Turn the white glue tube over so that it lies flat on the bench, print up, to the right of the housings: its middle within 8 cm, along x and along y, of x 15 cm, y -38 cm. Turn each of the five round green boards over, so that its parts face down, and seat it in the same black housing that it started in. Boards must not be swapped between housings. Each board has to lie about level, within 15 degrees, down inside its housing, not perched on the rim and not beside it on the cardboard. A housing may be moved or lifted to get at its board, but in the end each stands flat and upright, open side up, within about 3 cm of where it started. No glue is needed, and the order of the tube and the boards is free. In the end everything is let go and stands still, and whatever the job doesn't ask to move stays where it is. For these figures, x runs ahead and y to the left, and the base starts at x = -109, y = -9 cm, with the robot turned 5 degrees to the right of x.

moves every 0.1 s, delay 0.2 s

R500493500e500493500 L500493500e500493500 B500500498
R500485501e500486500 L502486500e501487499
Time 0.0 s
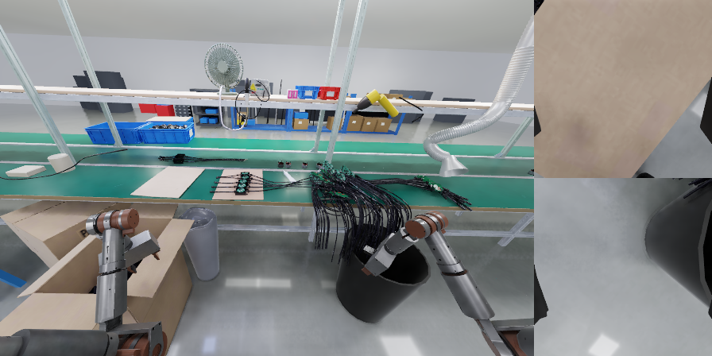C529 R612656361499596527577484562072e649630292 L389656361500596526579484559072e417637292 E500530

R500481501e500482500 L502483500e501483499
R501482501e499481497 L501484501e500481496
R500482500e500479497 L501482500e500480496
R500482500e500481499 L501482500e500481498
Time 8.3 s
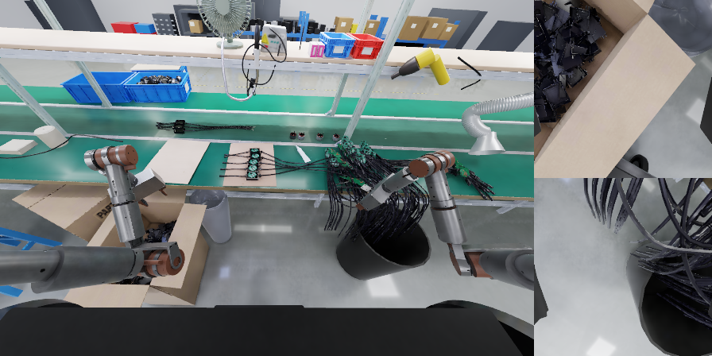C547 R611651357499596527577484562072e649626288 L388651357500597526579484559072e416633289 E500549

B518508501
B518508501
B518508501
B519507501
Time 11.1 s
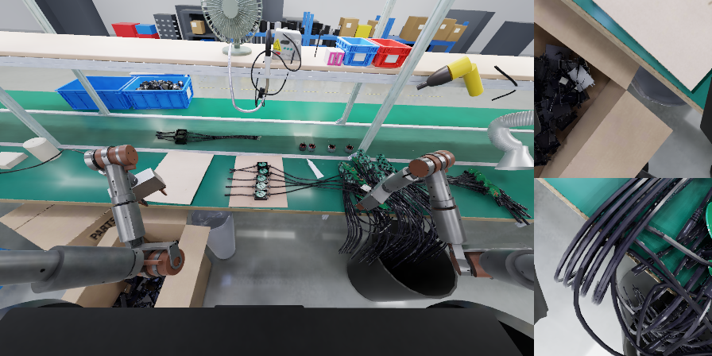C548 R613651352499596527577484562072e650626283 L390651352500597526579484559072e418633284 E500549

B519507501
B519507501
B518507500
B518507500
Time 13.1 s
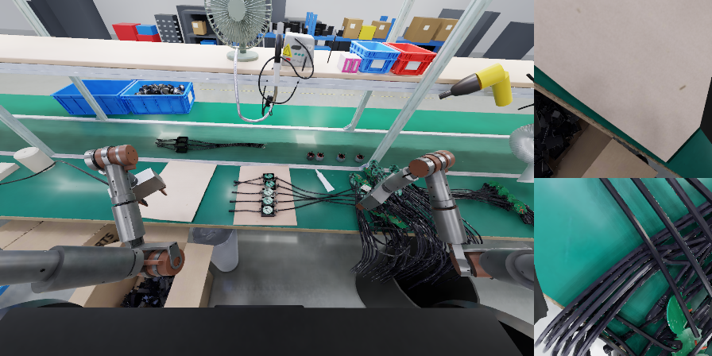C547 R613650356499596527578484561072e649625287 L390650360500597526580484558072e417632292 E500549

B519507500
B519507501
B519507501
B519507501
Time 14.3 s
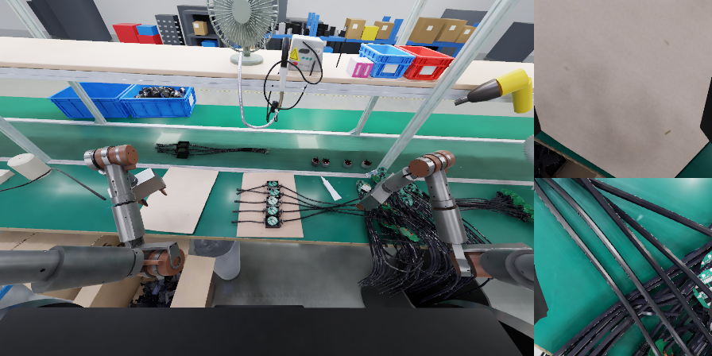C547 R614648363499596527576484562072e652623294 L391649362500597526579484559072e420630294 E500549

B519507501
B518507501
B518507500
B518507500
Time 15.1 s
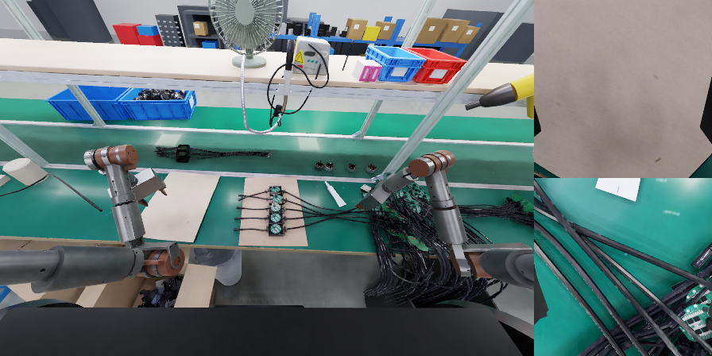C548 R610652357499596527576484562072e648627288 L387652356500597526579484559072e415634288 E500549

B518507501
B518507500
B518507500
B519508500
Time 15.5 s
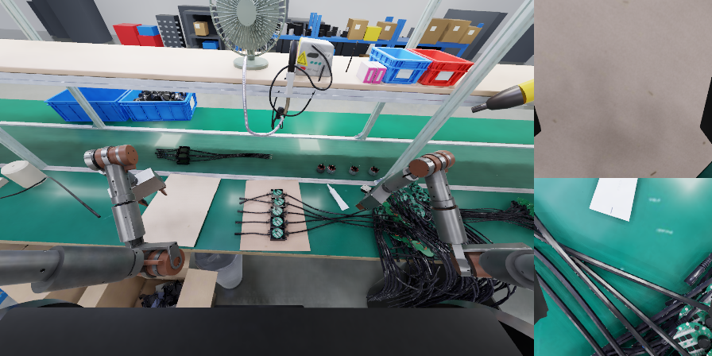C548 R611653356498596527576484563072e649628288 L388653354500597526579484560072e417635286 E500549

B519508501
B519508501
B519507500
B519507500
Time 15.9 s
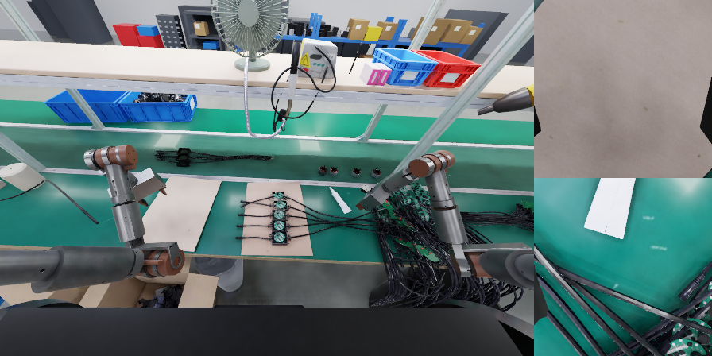C547 R608649357499596527577484562072e645624287 L385649357500597526579484559072e413631289 E500549

B518507501
B514505501
B509504500
B505503500
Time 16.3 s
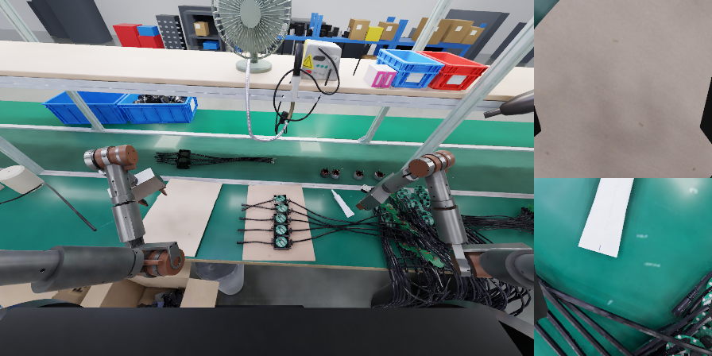C547 R615653358498596527576484563072e653628289 L392653354499597526578484560072e421635286 E500549

hold
hold
hold
hold
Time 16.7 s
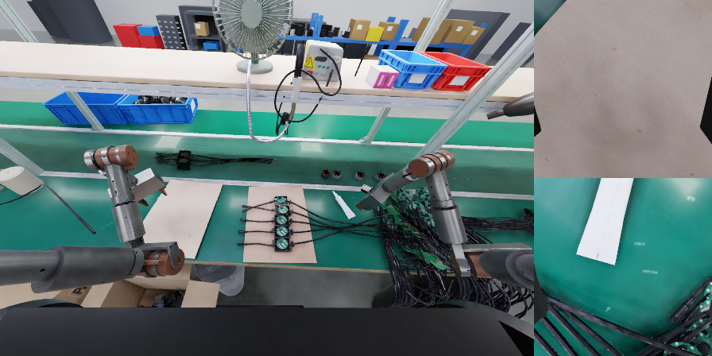C547 R610648357499596527577484562072e646623290 L387648358500597526579484559072e415630290 E500549

R493499506495504499466
R487500511490507498466
R479497518488509499487
R475497521485511499500
R472498523486510498500e464476544
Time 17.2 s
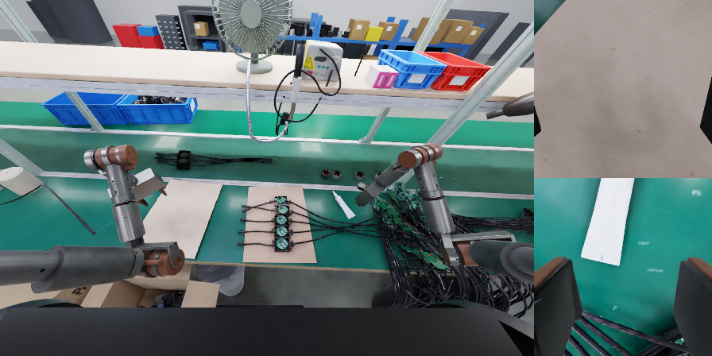C547 R607648360503599516581488557040e641621297 L387648358500597526579484559072e415630290 E500549

R471500524487510498500e465473540
R474509523488509498500
R474517521489508499500
R478519517492506499500
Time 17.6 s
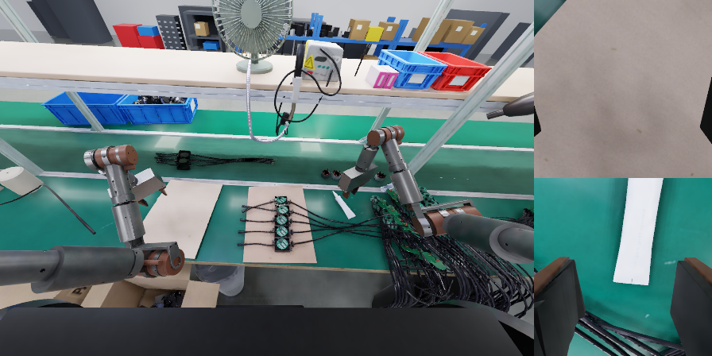C547 R596650370507600493590497544038e625612314 L387648358500597526579484559072e415630290 E500549

R481518514494504499500
R490509507497502500500
R497500501
hold
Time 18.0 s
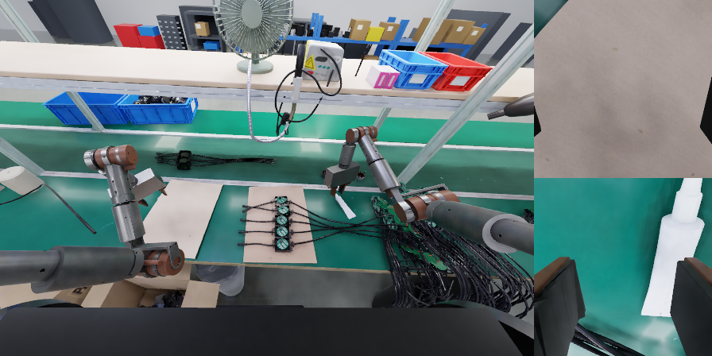C547 R588658376507598481593500537038e612606321 L387648358500597526579484559072e415630290 E500549

hold
hold
R505502503
R510504506
R513505507
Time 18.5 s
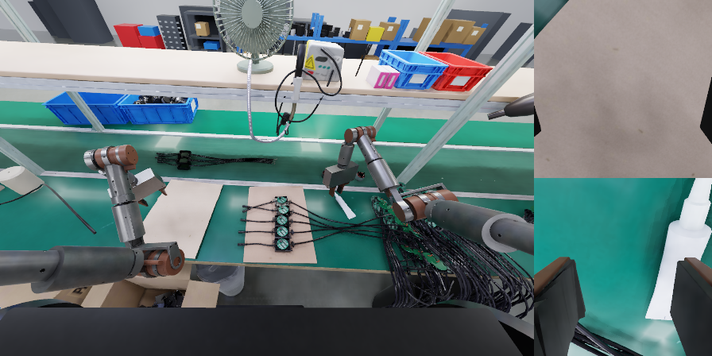C547 R588659376507598481593501537038e612606322 L387648358500597526579484559072e415630290 E500549

R515507508
R515509508
R514509507
R509510504
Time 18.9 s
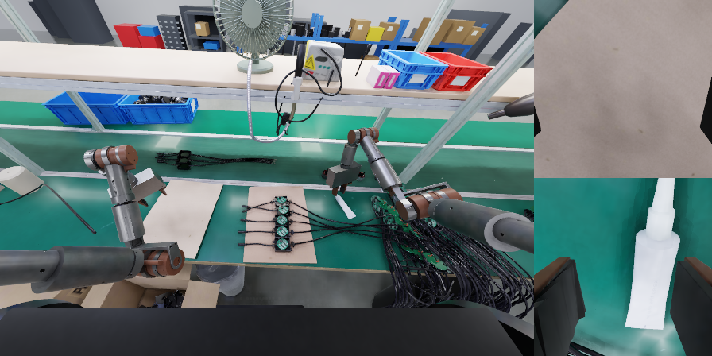C547 R594662380507598481593501537038e614605322 L387648358500597526579484559072e415630290 E500549

R505512502
R502512501
R500512500
R500513499
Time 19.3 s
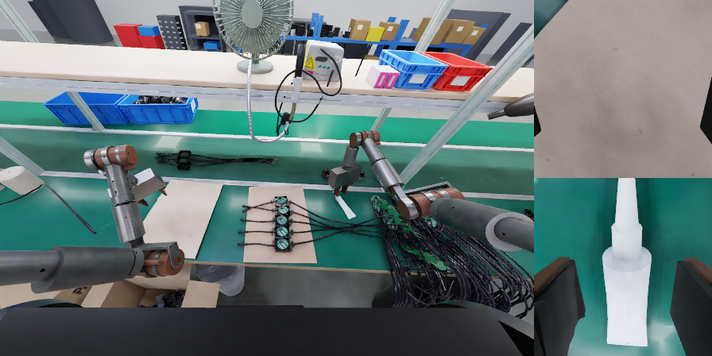C547 R597666382507598481593500537038e614604323 L387648358500597526579484559072e415630290 E500549

R500512499
R500510499
R499508500
R499504500499500500495
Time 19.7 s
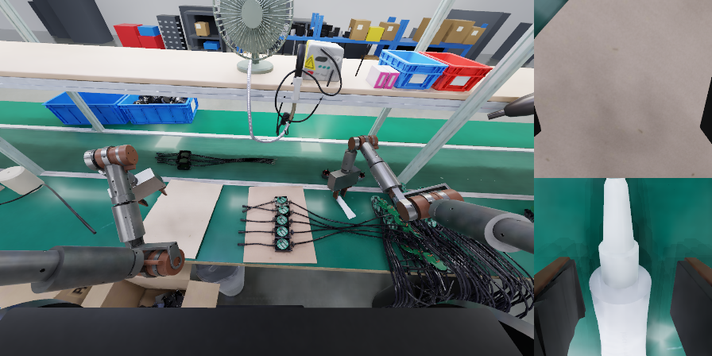C547 R597672382507598481593500537038e614605322 L387648358500597526579484559072e415630290 E500549

R500501500499500500495
R500500500500500500495
R500499500500500500495
R500500500500500500495
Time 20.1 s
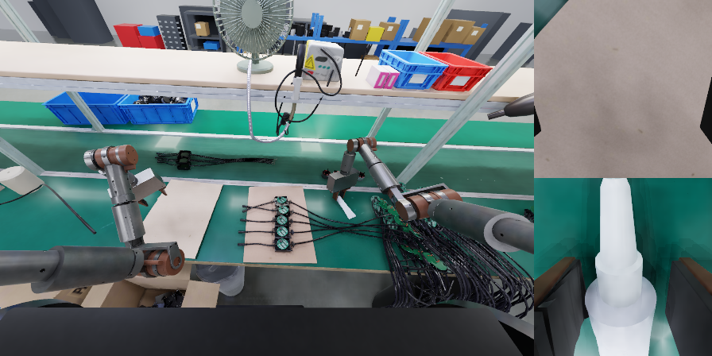C547 R597674381507598480593500537033e613605322 L387648358500597526579484559072e415630290 E500549

R500500500500500500495
R500499500500500500495
R500499500500500500495
R500500500500500500495
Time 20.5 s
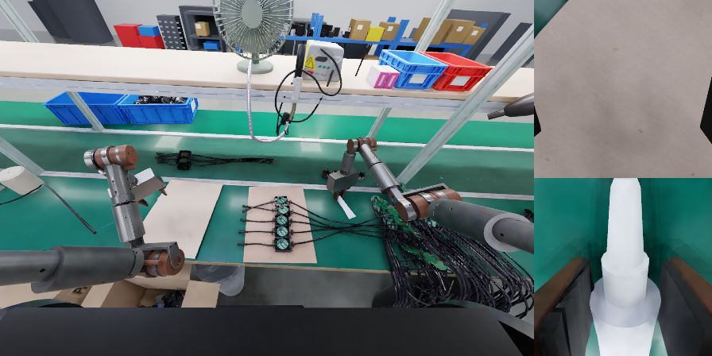C547 R597674381507598480593500537025e613605322 L387648358500597526579484559072e415630290 E500549

R500500500500500500495
R500499500500500500495
R500499500500500500495
R500500500500500500507
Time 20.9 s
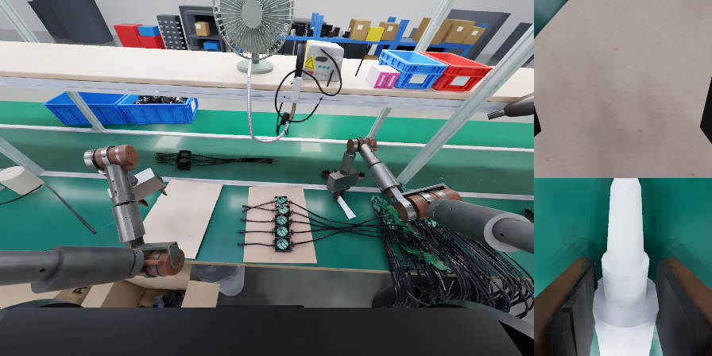C547 R597674381507598480593500537023e613605322 L387648358500597526579484559072e415630290 E500549

hold
hold
hold
R500493500501499501500
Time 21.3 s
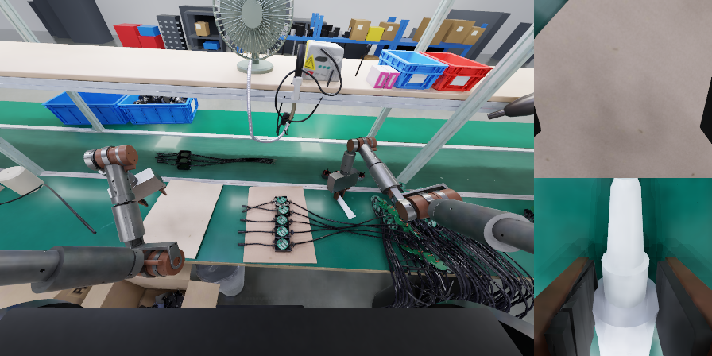C547 R597674381507598480593500537023e614605322 L387648358500597526579484559072e415630290 E500549

R500486500502498501500
R499482500504496501500
R499479500506495502500
R499479499508494504500
R499479499510493505500
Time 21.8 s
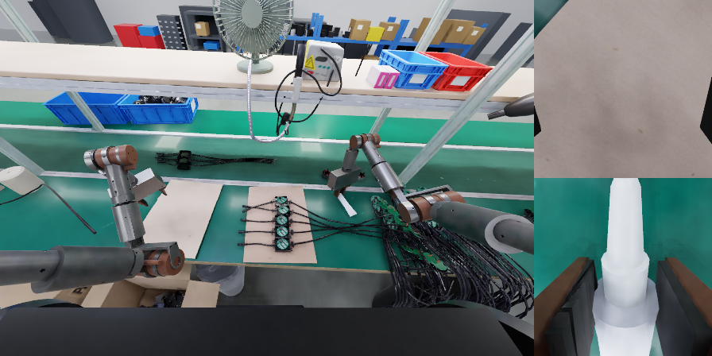C547 R596666382505599487591501542023e617608320 L387648358500597526579484559072e415630290 E500549

R498479498512492506500
R497479498514490508500
R496479497518487512500
R495479495522484516500
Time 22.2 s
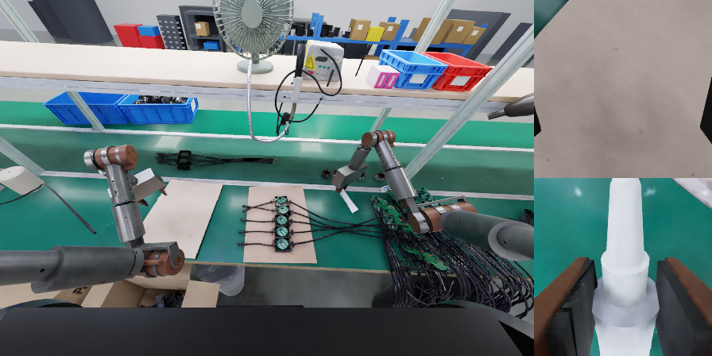C547 R594657381497600503586501552023e626613313 L387648358500597526579484559072e415630290 E500549

R494482493524483520500
R493483492524483523500
R493489490521485525500
R494494491519487526500
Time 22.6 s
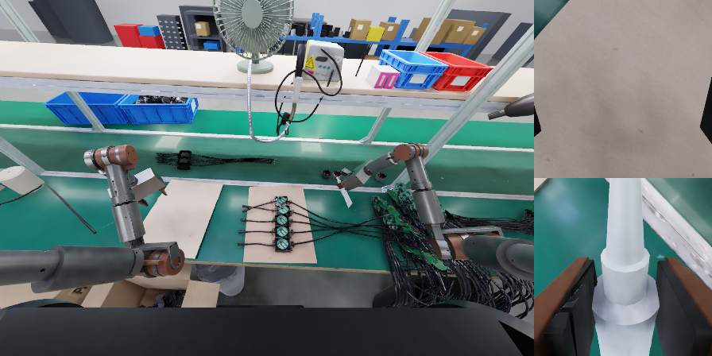C547 R590645380459584536566501575023e639624293 L387648358500597526579484559072e415630290 E500549

R494500491517490525500
R494502492514493524500
R494503493512495523500
R493502495511495522500
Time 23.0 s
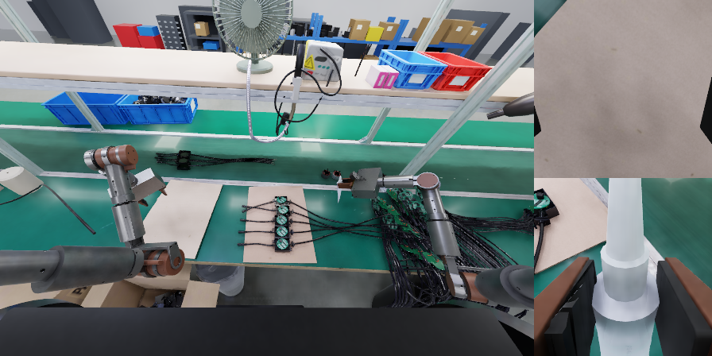C547 R587642378429554545553499585023e641633275 L387648358500597526579484559072e415630290 E500549

R493502496509496520500
R495501497509497519500
R496501497508498516500
R496501498506500514500
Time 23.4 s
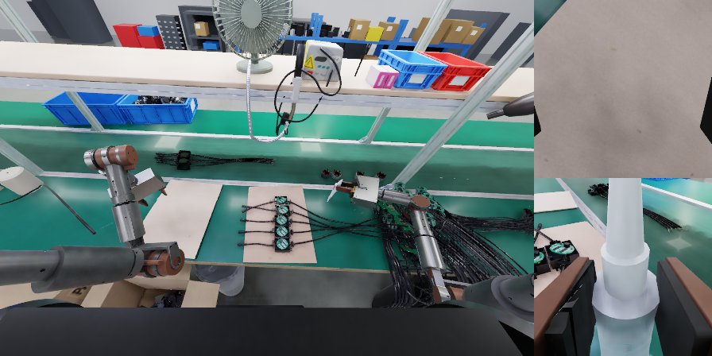C547 R584643376413520546546500589023e631638268 L387648358500597526579484559072e415630290 E500549

R500510498503500507500
R504519498
R511515495498500497500
R518515491496500493500
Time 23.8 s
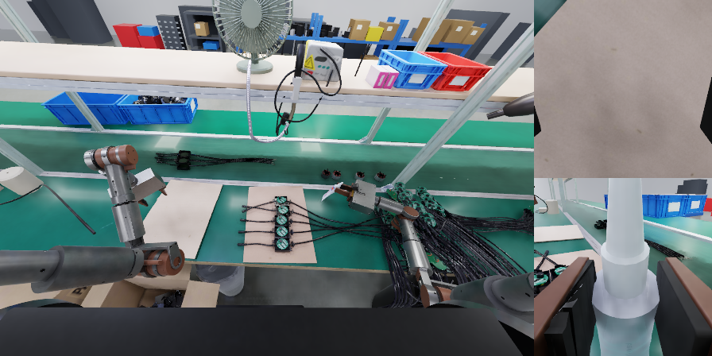C547 R583645375411503545545499589023e625640269 L387648358500597526579484559072e415630289 E500549

R527523486493500487500
R536530481489500481500
R530527485491500484500
R520527489493500486500
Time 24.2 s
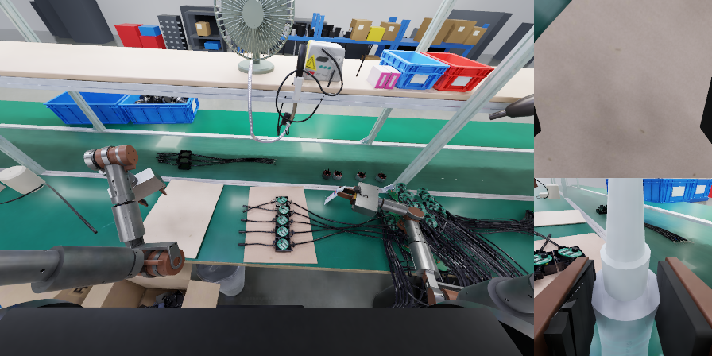C547 R590650372412515545545500589024e630639267 L387648358500597526579484559072e415630290 E500549

R516527491493500485500
R513526493493500486500
R509521495494500488500
R506518496495500489500
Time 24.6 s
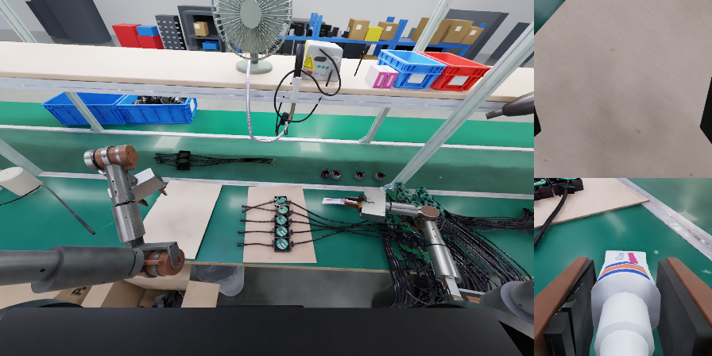C547 R599663367418540542546500589024e639637263 L387648358500597526579484559072e415630289 E500549

R504513498496500493500
R502509499497500496500
R501504500
hold
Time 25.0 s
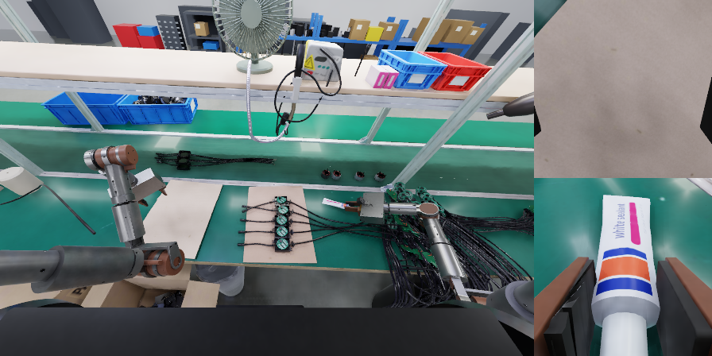C547 R601670366425554538546501589024e643635262 L387648358500597526579484559072e415630290 E500549

hold
hold
R500500500500500500514
R500500500500500500510
